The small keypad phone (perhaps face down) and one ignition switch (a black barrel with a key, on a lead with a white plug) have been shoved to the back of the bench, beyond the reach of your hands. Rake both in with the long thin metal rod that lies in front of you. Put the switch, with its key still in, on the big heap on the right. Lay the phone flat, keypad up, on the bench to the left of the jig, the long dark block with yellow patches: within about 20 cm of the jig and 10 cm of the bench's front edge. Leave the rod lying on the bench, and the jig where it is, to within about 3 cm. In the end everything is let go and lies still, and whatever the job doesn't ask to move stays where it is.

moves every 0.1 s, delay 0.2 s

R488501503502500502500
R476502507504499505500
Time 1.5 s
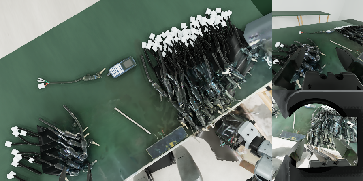C582 R578707249438558552567504574082e604704192 L447711210500528596600495501082e482721155

R465503509506498506491
R461504509506498506491
R461505508506498506490
R463505508506498505494e493507500
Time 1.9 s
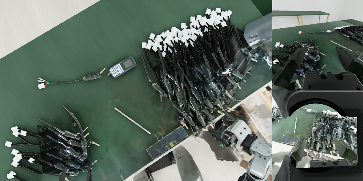C582 R569707252434551555566504575076e601708195 L447711210500528596600495501082e482721155

R458505507506497506491
R452503507507496508494
R447505506507495508491
R445507505506495507494
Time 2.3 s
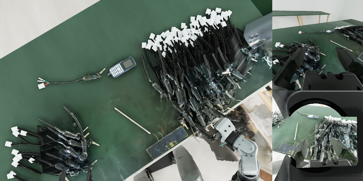C582 R557709255431542559566503575065e596712197 L447711210500528596600495501082e482721155

R445513502504496503493
R447518500503497500495
R447525493500496495495
R446530488497496493500
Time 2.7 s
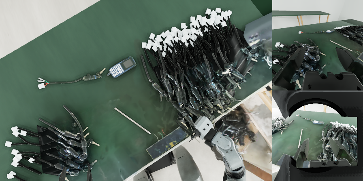C582 R539713257426534558563504578055e590716199 L447711210500528596600495501082e482721155

R446538480493495488500
R447545474490495484500e464508518
R449547471489495482500
R451548470488495482500
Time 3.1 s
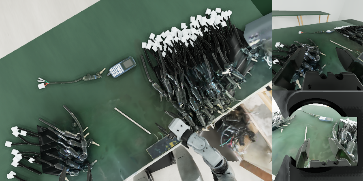C582 R520724254428543554561502580051e580720203 L447711210500528596600495501082e482721155

R463537475491496486500
R476525484495497489500
R487510491498498494500
R491501496
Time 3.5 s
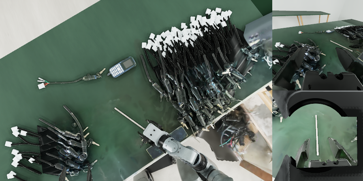C582 R506738245435562544558503581051e567721206 L447711210500528596600495501082e482721155

R495496498
R495494499502498502500
R494493499503498502500
R494493499502498502500
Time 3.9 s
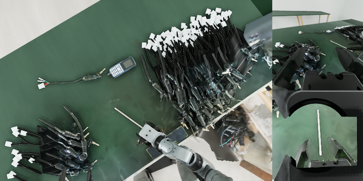C582 R505742244439568542558501582051e564721206 L447711210500528596600495501082e482721155

R495494499502498502500
R497496499
R498498499
hold
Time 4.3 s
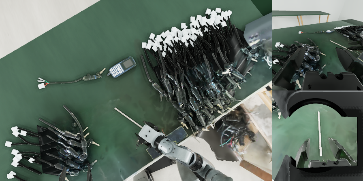C582 R504741244438566542557501582051e564721207 L447711210500528596600495501082e482721155

hold
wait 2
R501501501500500500494
R501503501500500500494
R501504501
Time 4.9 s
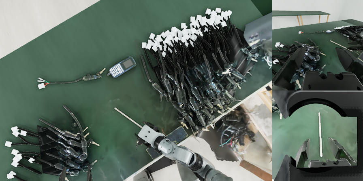C582 R503741244437566542556501583050e564721207 L447711210500528596600495501082e482721155

R502506501
R502506501
R502505501
R502504501499499499495
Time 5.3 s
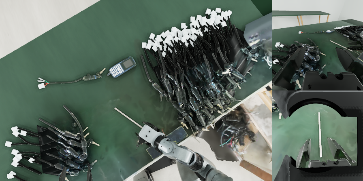C582 R503741244437565542556501583046e565721207 L447711210500528596600495501082e482721155

R502505501499499499495
R502506501
R501505501
R501505501
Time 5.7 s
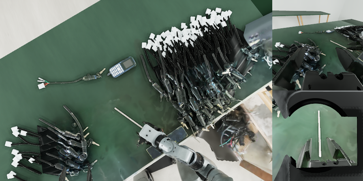C582 R504743244437566541555500583042e566721207 L447711210500528596600495501082e482721155

R501504500
R501505500
R502505500e507499503
R502506500e507499503
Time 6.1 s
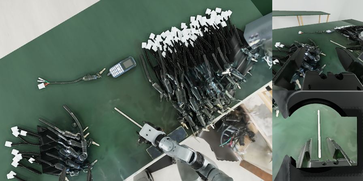C582 R504744245437566541555501583042e567721207 L447711210500528596600495501082e482721155

R500506498
R498504498
R500504499
R500505499
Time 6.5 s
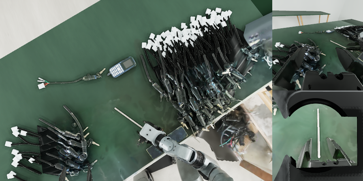C582 R504745245437566542555500583042e568721208 L447711210500528596600495501082e482721155

R501506499
R501507499
R501506499
R501506499
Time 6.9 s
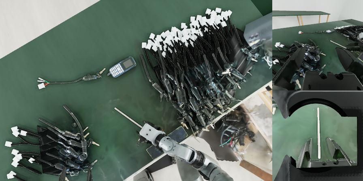C582 R504747245437566542555500583042e569721208 L447711210500528596600495501082e482721155

R501505500
R501505500
R501505501
R501505501
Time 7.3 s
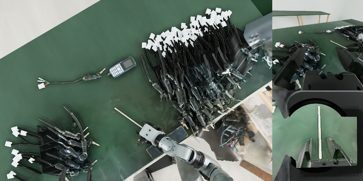C582 R504748245437566541555501584042e569721208 L447711210500528596600495501082e482721155

R502506501
R503507500
R504508500
R504509499
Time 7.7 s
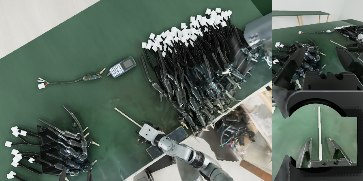C582 R503748245436564541555501584042e570721207 L447711210500528596600495501082e482721155

R500500500500500500500
R500500500
hold
hold
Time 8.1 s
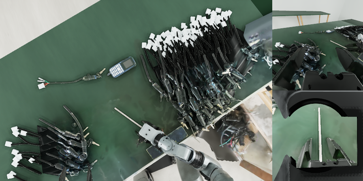C582 R503748245435563542555501584042e570721207 L447711210500528596600495501082e482721155

hold
R501502500500500500487 L504497507501506505500
R501503500500500500487 L508494514502512510500
R501503500500500500465 L515490526504522518492
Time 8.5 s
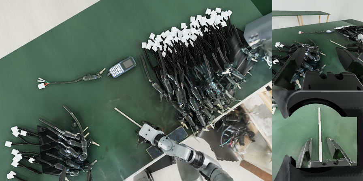C582 R503748245435563542555501584039e570721207 L447711210501528596600495501082e482721155

R501503500500500500471 L520487533505529524492e480490503
R501493499499500499485 L524486538505533527491e474485505
R502484499 L526486539506534527495
R503462507504491503500 L525486539507534526492
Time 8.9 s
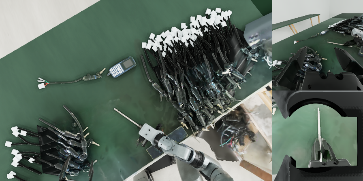C582 R503748245435563542554501584004e570721208 L452707219520527594595518474073e477719158

R502443513508481509500 L524488537506534527494
R503439516511474512498 L522491536504533528492e471471531
R501443513510472514498 L521493535504532528495e474466534
R501446515510472515498 L521493532504530524493
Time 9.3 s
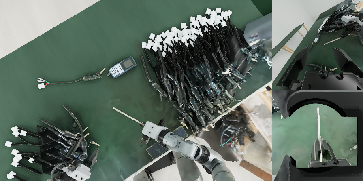C582 R504738248430560539546497589004e572719214 L460701231546529584570547446065e468713165

R499445516511472516498 L520494529504528521495
R501447518511474515498 L514497524502523519495
R503448519511475515498 L510499520501519517500
R504458517510482512498 L509498516501516513500
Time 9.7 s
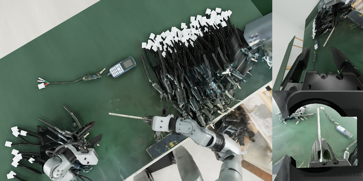C582 R506720253412545513509489599004e583708226 L468696245564544563523568430055e460700181

R504468515508488509498 L508498513502514510500
R503480510505494505498 L506498511502511508500
R503487510504499503498 L505497510502509507500
R502490508503501502498 L503496507501506505500
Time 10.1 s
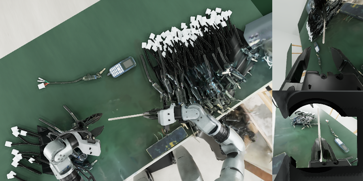C582 R506709256406534494487482598004e584703230 L471695251567554551496571429053e458689190

R502490508503502502498 L502497505501504503500
R502491508502502502498 L501497502
R502491507502502502498 L501494502
R501492505502502502498 L501492502
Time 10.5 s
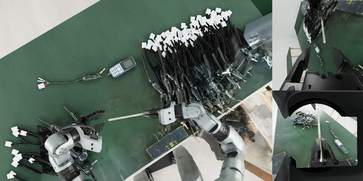C582 R506708257406533493486481597004e584702230 L472696253567559546487570429053e459682194

R501495503 L501491502503500499500
R500497502 L501490503503500499500
L501490503503500499500
L500493502
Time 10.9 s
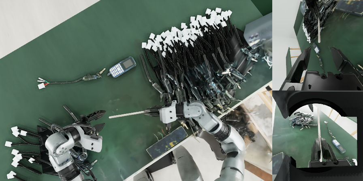C582 R507706258405532495488479597004e584702230 L472697253567559545486569429053e459682194

L500497501
L500498500
hold
hold
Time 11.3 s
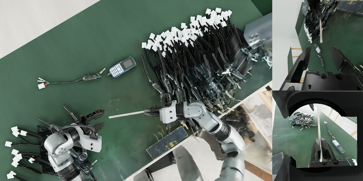C582 R507706259405532496488479597004e584702230 L472695253567558546487571431053e460682194

hold
L507502501500500501491
L513505503500500501491
L521510504500500501488
L525512504499500501492
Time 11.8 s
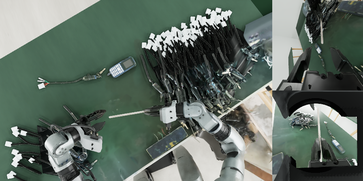C582 R507706259405532496488479597004e584702230 L474694253567557547487572432047e459682194

L520510503499500501493
L514507503
L506505502500499500463
L502504501500499500464e499496498
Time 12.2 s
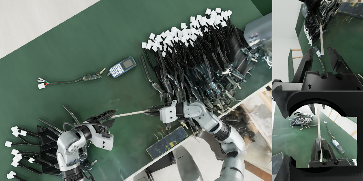C582 R507706259405532496488479597004e584702231 L481697255568558546486571432036e458683191

L499503500499499500479e499496498
hold
hold
hold
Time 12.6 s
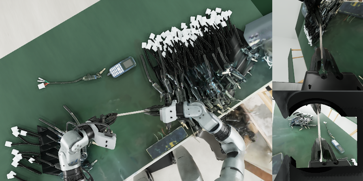C582 R507706259405532497489478597004e584702231 L483698255567558546486571431004e458682190

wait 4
R500500499500499500540
R500500499500499500540
R500500501500500500540
R500501501500501500527
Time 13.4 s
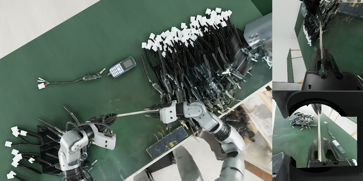C582 R507706258405532495488478597024e584702231 L482698255567558546486570430004e458682190

R500501501500501500513
hold
hold
hold
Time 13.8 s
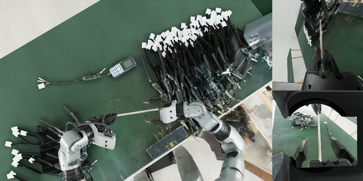C582 R507706259405531496488478597059e584702231 L482698255567558546486571431004e458682190

hold
R515492500
R529484500
R533478500 L499503507503497505496
R528477499 L498506514505494509496
R516484499 L496513526508488517496
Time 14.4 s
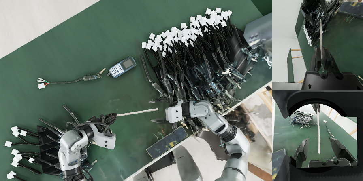C582 R513704259406533497489478597059e588700229 L482698255567558547487571431004e458682190

R507491499 L496515535511484523496
R501495499 L494517539512482526496
R501498500 L493517539513481526496
L493516539514481526496
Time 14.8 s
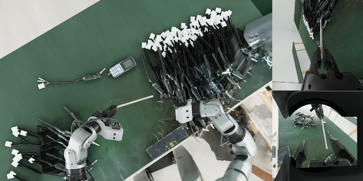C582 R518699259405532496488478597059e592698228 L481702264547563561482575436004e458682191

R501498500 L492513539514481526496
L490511541515480528496
L488511543516479529496
L486509540515480528496
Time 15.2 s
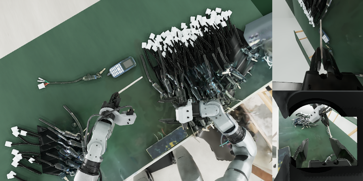C582 R518699259405532496488478597059e592698228 L481709276519564575474577441004e461684196

L482505536515480526496
L483500525511485520496
L486497516508490514496
L489493508505494509496
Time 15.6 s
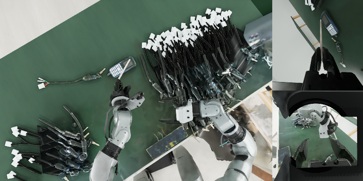C582 R518699259405531496488478597059e592698228 L480716291481551584462575446004e473689208

L496492505504498505496
L499491503503500504496
L501492503503501503496
L501492503502501503496
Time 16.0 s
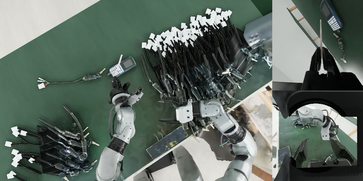C582 R518699259405531496488478597059e592698228 L477717293471546584460574446004e477690210

L501492503502501503496
L500495502
L501497501
hold
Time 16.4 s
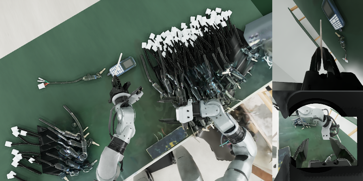C582 R518699259405531496488478597059e592698228 L477715294471544585459574447004e477690210

hold
hold
hold
L500510500
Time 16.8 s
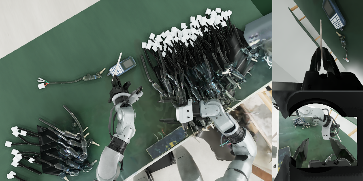C582 R518699259405531496488478597059e592698228 L477715294471543585458574448004e478690211

L500519500
L498526500
L496528499
L499518495498499499496
L502507491497498498496
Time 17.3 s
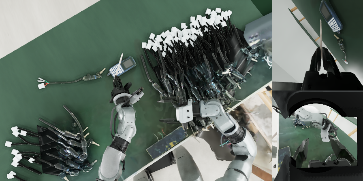C582 R518699259405531496488478597059e592698228 L477720294471543586458575449004e479692211

L508499481494497496496
L512496472492496494496
L514495464490496493496
L515495460490498493496
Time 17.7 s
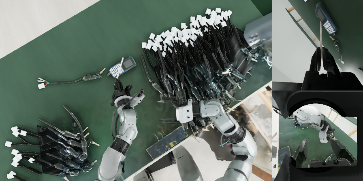C582 R518699259405531496488478597059e592698228 L478722290470547583461573444004e477693209

L509497460492502495496
L503497461495506496496
L501500470498507497496
L503502478499507498496
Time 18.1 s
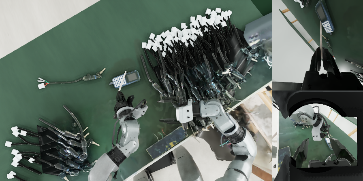C582 R518699259405531496488478597059e592698228 L480720277472557577466569436004e470691204

L505501489500505499496
L502501495
L502502499
L500502499
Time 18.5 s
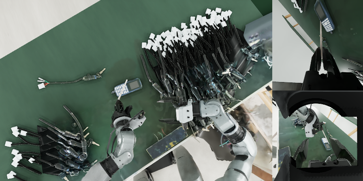C582 R518699259405531496488478597059e592698228 L480719270477559578463568437004e464690199

L499503499
L499503499
L499502499
hold
hold
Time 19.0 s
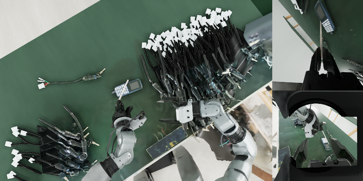C582 R518699259405531496488478597059e592698228 L481720270478559578463569438004e464690198

hold
L504501503500501499496
L508501506
L511500509500502500496
L511499509500503500496
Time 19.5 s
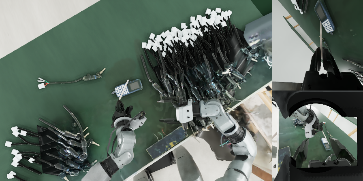C582 R518699259405531496488478597059e592698228 L481720270479559578463569438004e464691199

L507499502500504500496
L503500496500505500496
L503499482500510500496
L504499472500516499496
